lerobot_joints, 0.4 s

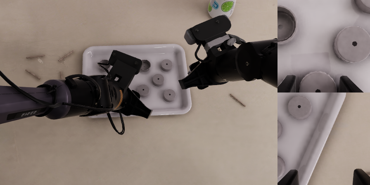R joints 23 103 -53 11 23 -17, 348 -142 90, 37 22 -90, 49 -87 -1, 43. L joints -49 113 -57 36 18 -52, 310 27 19, 40 -20 -89, -46 -89 0, 38. Camera 6 -1 696, 42 -1 -91, 4 -100 3
{"right_j1.pos": 23.5, "right_j2.pos": 103.0, "right_j3.pos": -53.5, "right_j4.pos": 11.0, "right_j5.pos": 23.5, "right_j6.pos": -16.6, "right_grip.pos": 43, "left_j1.pos": -49.5, "left_j2.pos": 112.6, "left_j3.pos": -57.5, "left_j4.pos": 36.3, "left_j5.pos": 17.8, "left_j6.pos": -51.9, "left_grip.pos": 38}

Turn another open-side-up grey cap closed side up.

{"right_j1.pos": 23.5, "right_j2.pos": 103.0, "right_j3.pos": -53.5, "right_j4.pos": 11.0, "right_j5.pos": 23.5, "right_j6.pos": -16.6, "right_grip.pos": 44, "left_j1.pos": -49.3, "left_j2.pos": 110.7, "left_j3.pos": -58.5, "left_j4.pos": 32.7, "left_j5.pos": 20.5, "left_j6.pos": -48.2, "left_grip.pos": 36}
